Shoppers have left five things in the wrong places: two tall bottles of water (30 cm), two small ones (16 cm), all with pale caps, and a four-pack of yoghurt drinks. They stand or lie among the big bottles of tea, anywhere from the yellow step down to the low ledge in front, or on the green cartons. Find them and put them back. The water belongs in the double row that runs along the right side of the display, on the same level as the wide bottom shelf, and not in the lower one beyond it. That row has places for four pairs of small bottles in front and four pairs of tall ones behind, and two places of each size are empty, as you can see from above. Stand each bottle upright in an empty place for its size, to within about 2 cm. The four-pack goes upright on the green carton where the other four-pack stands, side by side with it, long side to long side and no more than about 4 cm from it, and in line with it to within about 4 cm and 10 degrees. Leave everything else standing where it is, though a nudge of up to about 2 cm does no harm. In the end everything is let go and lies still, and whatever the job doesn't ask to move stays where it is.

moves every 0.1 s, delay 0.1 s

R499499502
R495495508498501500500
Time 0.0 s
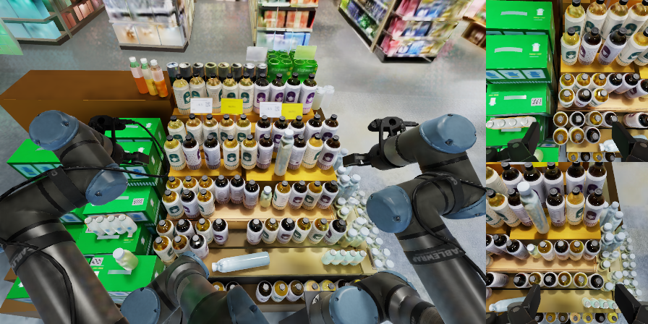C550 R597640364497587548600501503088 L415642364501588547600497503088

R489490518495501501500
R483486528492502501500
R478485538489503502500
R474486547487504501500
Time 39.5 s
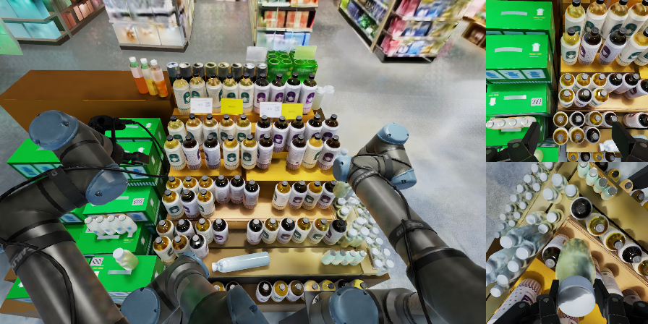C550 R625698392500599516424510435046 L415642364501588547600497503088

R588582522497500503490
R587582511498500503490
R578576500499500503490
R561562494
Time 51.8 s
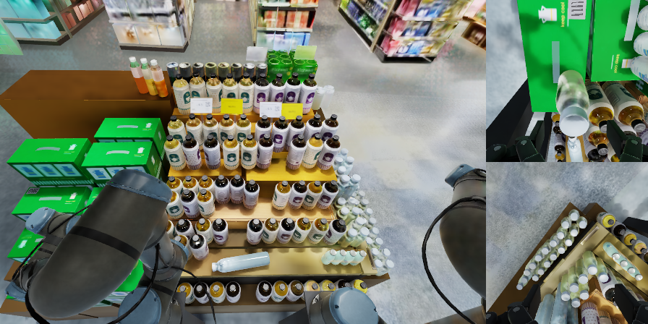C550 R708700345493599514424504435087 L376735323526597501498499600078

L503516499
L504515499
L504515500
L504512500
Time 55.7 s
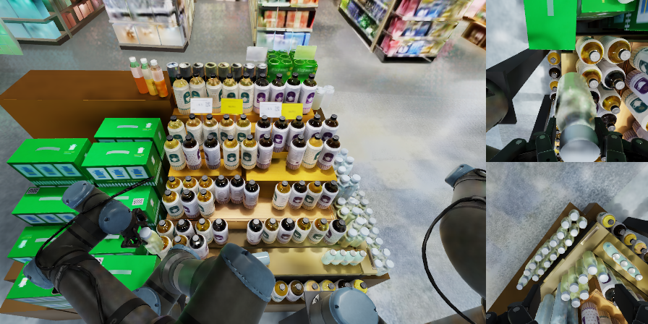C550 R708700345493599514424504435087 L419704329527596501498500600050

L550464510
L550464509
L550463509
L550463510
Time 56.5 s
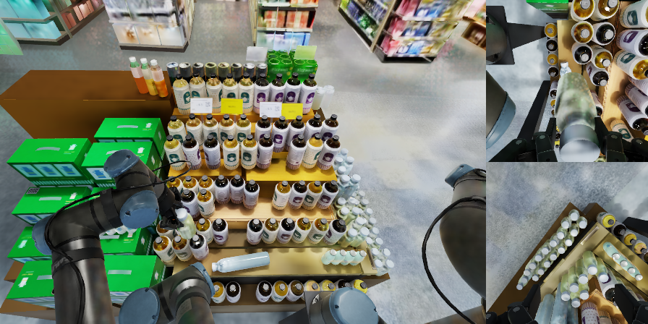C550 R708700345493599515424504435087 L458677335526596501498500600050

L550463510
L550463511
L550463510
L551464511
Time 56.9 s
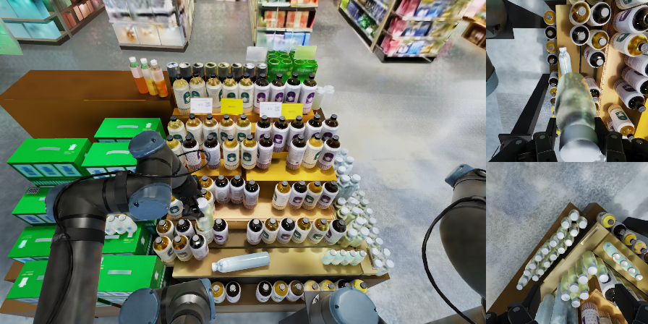C550 R708700345493599515424504435087 L476663338526597501498500600050

L551464510
L551464510
L550464510
L550464511
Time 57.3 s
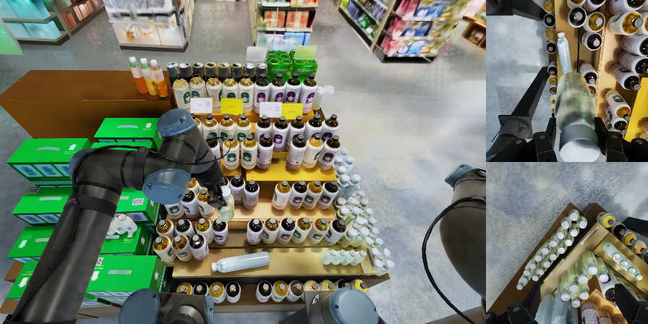C550 R708700345493599515424504435087 L495651341526597501498500600050

L542469509
L534475507
L517487504
L507495502
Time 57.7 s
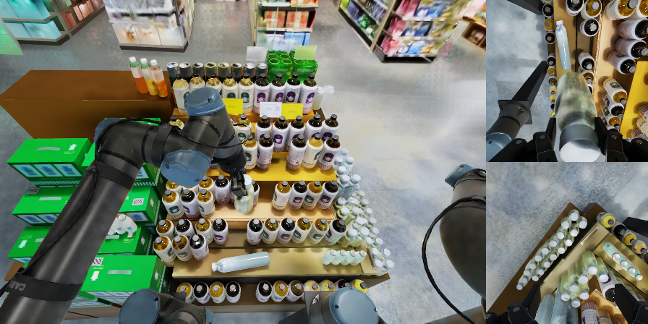C550 R708700345493599515424504435087 L508641343526597501498500600050

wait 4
L501499503
L506498510500499501490
L514497522499497502490
L524497534499494502490
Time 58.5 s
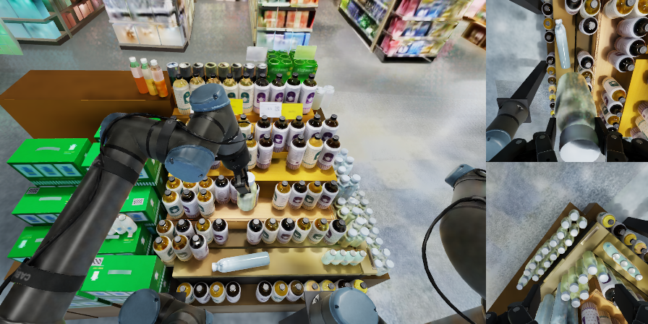C550 R708700345493599515424504435087 L510641346525597501496500600050

L533499545499492502490
L543503554500491502490
L554508560499490503490
L566516564499489503490
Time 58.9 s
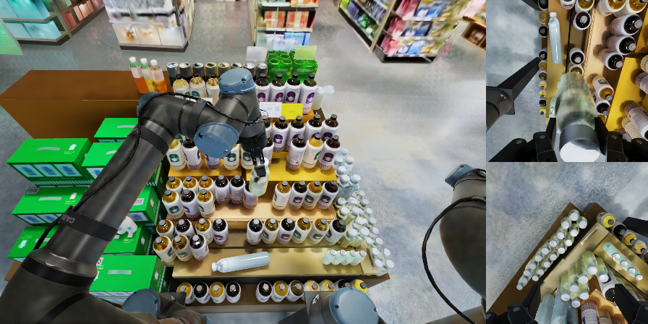C550 R708700345493599515424504435087 L522641361522597502487501599050

L578525565500487503490
L588536563501486502490
L597547557501486502490
L605559550500486501490
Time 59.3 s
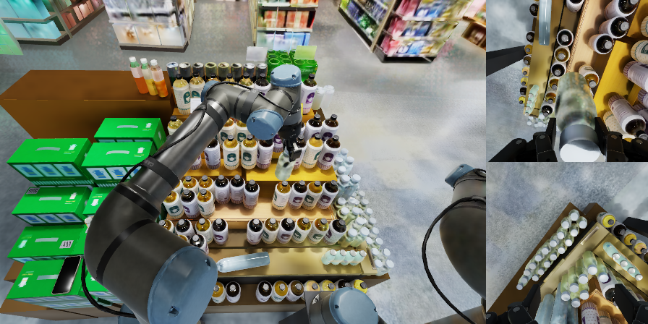C550 R708700345493599515424504435087 L556653386518598506469500595050

L611570540501485501490
L613579528501484500490
L611586515501485499490
L607591503501486498490
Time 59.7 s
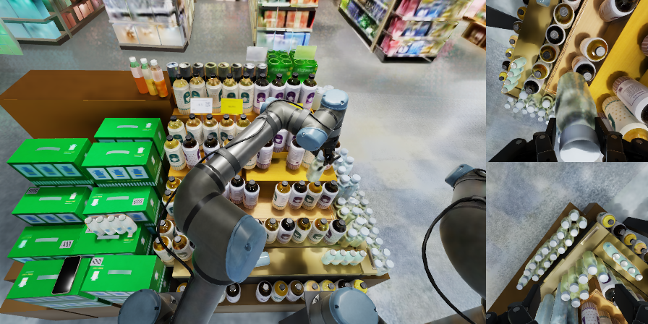C550 R708700345493599515424504435087 L597681397516598511451499587050

L600594492502486498490
L591593483502487498490
L580590476501488498490
L568583472501489498490
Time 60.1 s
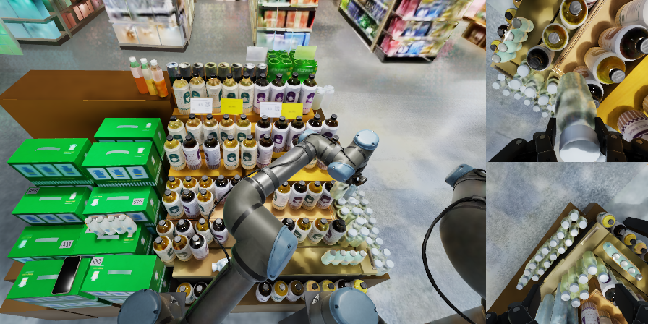C550 R708700345493599515424504435087 L630714392517597515437499578050

L556573471501490498490
L543560473501492498490
L531545478501495498490
L518528486500497499490
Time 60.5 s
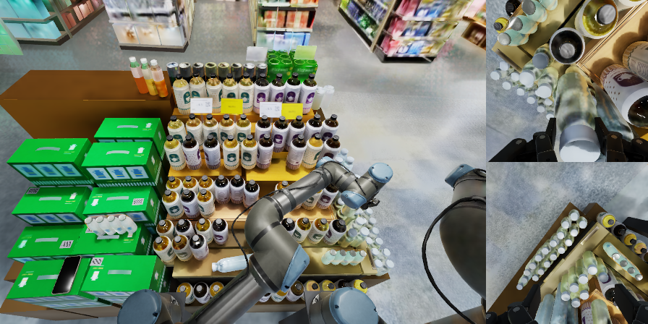C550 R708700345493599515424504435087 L647738382517597518429500570050

L508512494
L503503498
L501501498
L501501498
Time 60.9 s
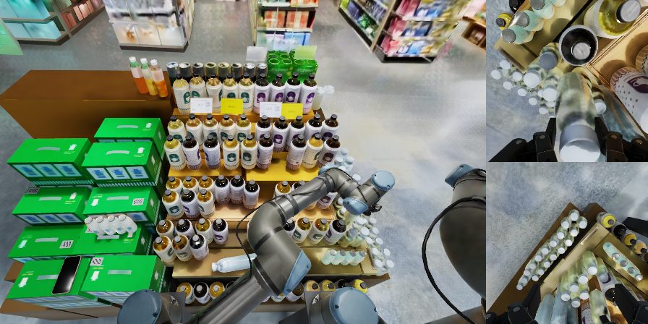C550 R708700345493599515424504435087 L649740380517597518428500570050

L501501498
hold
hold
hold
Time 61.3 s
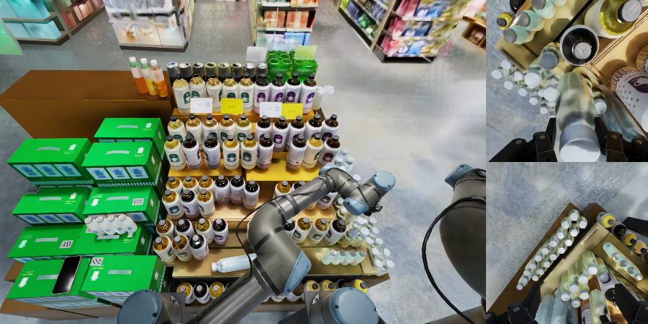C550 R708700345493599515424504435087 L649740380518597518428500570050

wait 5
L501503499501500499490
L501505497
L502509496502500499490
L503506496503500499490
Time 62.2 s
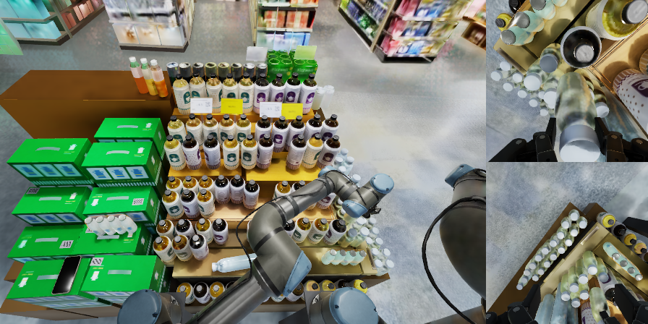C550 R708700345493599515424504435087 L649744379518597519428500570050

L503508498
L502507499
L502505501
L500509500
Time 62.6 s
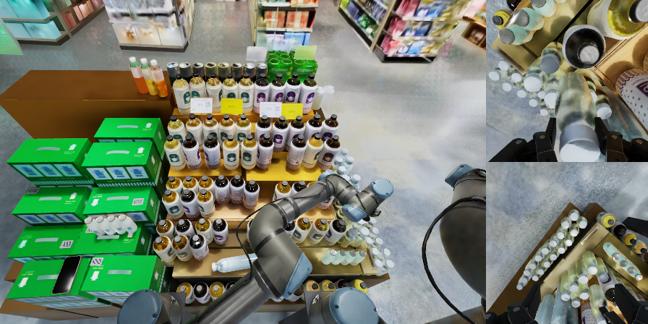C550 R708700345493599515424504435087 L650747378519596521428499570050

L500510500
L500511500
L500511501
L500509501
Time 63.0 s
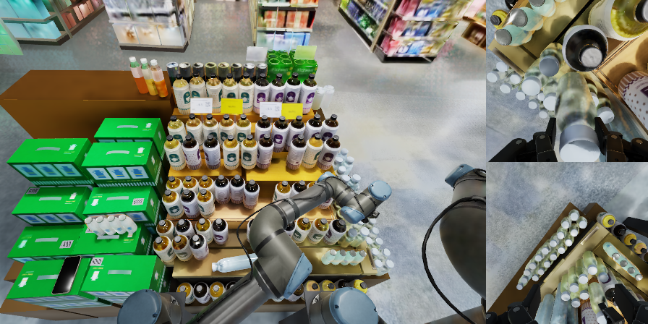C550 R708700345493599515424504435087 L650750378519596521428499570050

L500512501
L500515501
L500511501
L500510501
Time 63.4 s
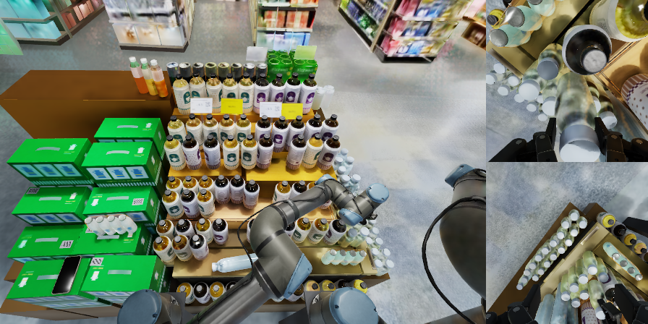C550 R708700345493599515424504435087 L650755378518596521428499570050

L500512501
L500517501
L500516501
L500515501
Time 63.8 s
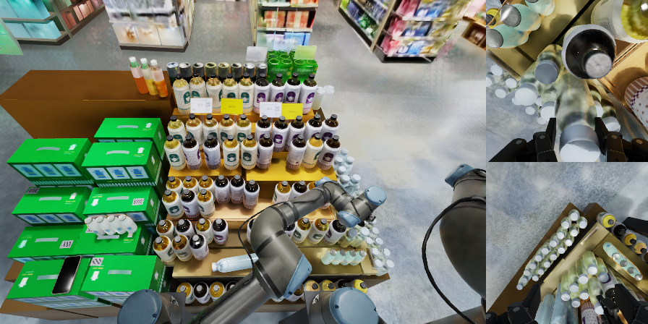C550 R708700345493599515424504435087 L650760378518596521428499570050

L500515501
L499517501
L500516501
L500515501
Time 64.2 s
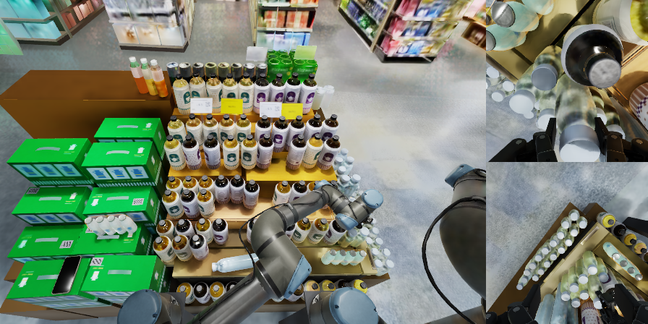C550 R708700345493599515424504435087 L650765378518596521428499570050

L500516501
L500515501
L500516501
L500514501
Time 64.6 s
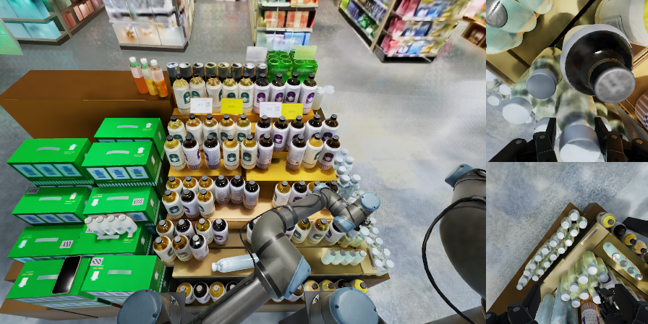C550 R708700345493599515424504435087 L650772378518596521428499570050

L501515502
L500515501
L501515501
L500515501
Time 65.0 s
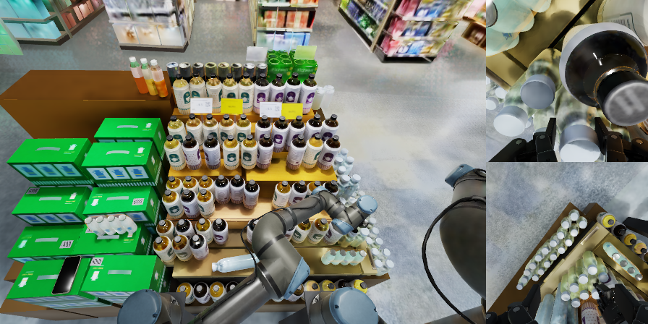C550 R708700345493599515424504435087 L650778378518596521428499570050

L500516501
L500514501
L500511501
L501510502
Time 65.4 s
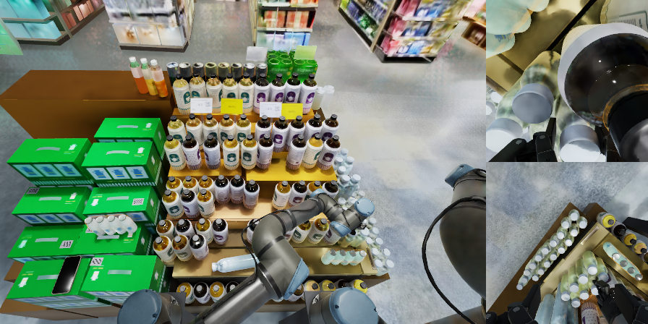C550 R708700345493599515424504435087 L650783378518596521428499570050

L501508502
L501506502
L499502501
hold
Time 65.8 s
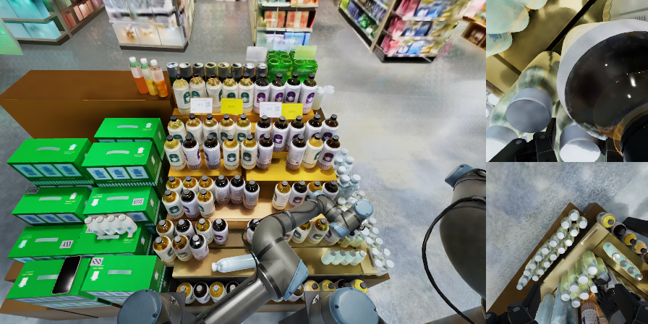C550 R708700345493599515424504435087 L650786378518596521428499570050

L500499501500500500514
L501496502501500499509
L501496502501500499509
L499500500500500500505
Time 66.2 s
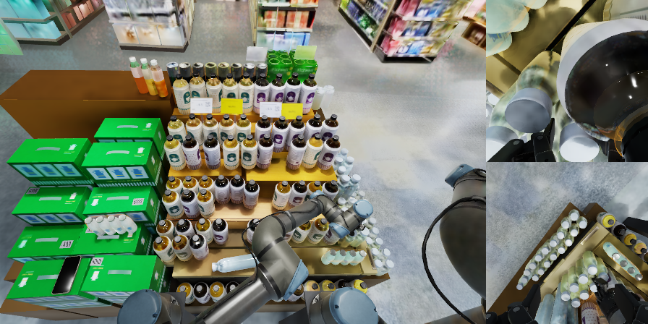C550 R708700345493599515424504435087 L650786378519596521428499570060

L500498501
hold
L499503500
L499502500
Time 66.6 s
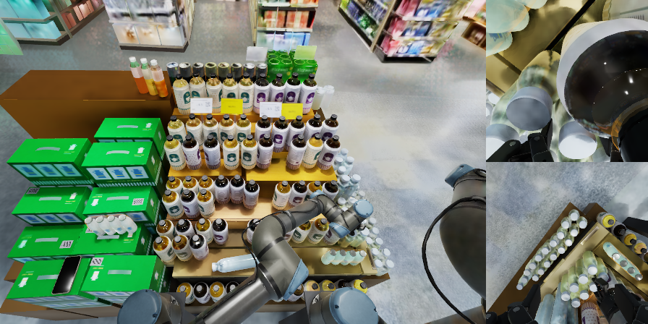C550 R708700345493599515424504435087 L650785378519596521428499570059

L499502500
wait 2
L500495500
L500489500
L500471500
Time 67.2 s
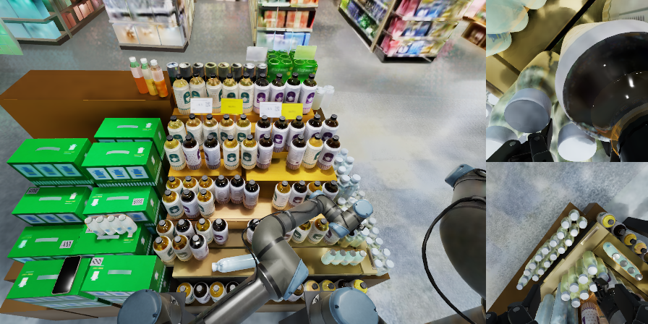C550 R708700345493599515424504435087 L650785378518596521428499570059

L501454501
L501441500
L501438500
L501437500
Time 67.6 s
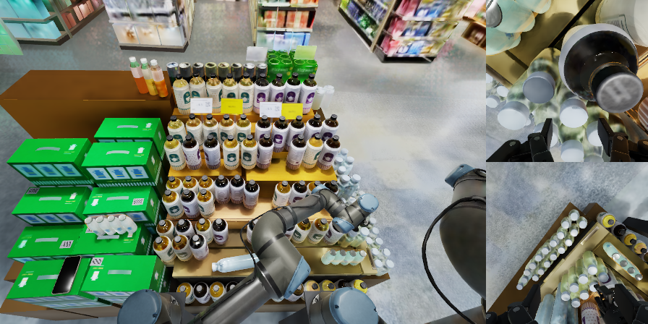C550 R708700345493599515424504435087 L650771378518596521428499570059

L501438500
L501451500
L501463500
L501480500
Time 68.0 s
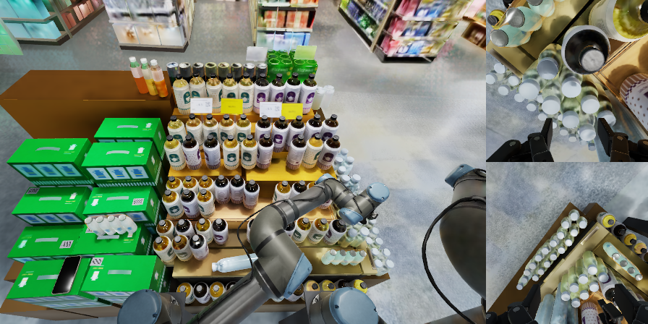C550 R708700345493599515424504435087 L650751378518596520428499570059

L501488500
L501494500
L501495500
L501496500
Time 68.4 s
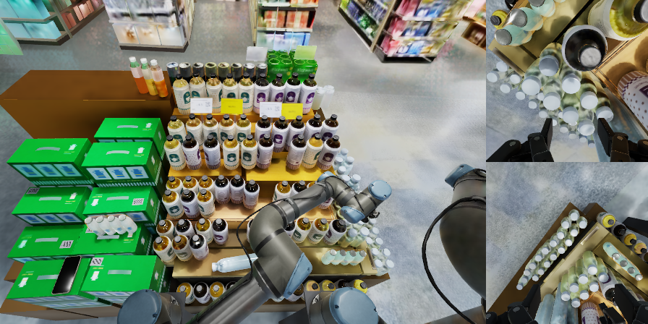C550 R708700345493599515424504435087 L650749378518596521428499570059

L501496500
L501496500
L501497500
hold
hold
